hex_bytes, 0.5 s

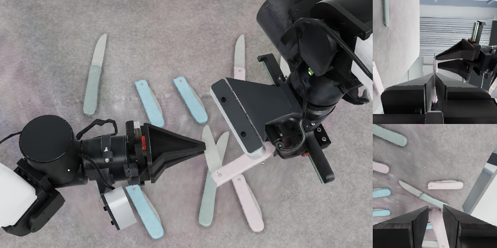R 123 584 235, -14 99 -8, 33 -3 -94, 19. L 23 595 233, 99 0 13, -1 -100 4, 1. Camera 723, 2 91 41, 100 -2 0

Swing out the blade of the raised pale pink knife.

7F48908048BD7F1C67FFF863802733800C317FFFFF
